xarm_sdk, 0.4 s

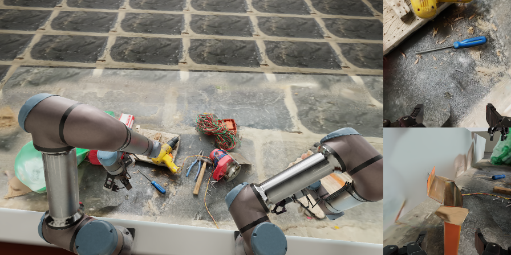R 238 -440 69, -31 86 -40, 94 34 0, 70. L 311 320 222, 0 0 -100, -77 -64 0, 87. Camera -93 -15 1308, 57 -1 -82, 1 -100 2
right.set_servo_cartesian([238.1, -440.3, 69.1, -179.7, -66.2, 109.6])
right.set_gripper_position(680)
left.set_servo_cartesian([310.9, 320.2, 221.9, -180.0, -0.1, -50.2])
left.set_gripper_position(844)

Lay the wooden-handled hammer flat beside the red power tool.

right.set_servo_cartesian([244.2, -458.5, 78.7, -179.4, -65.9, 109.3])
right.set_gripper_position(584)
left.set_servo_cartesian([310.9, 320.2, 221.8, -180.0, -0.1, -50.2])
left.set_gripper_position(849)
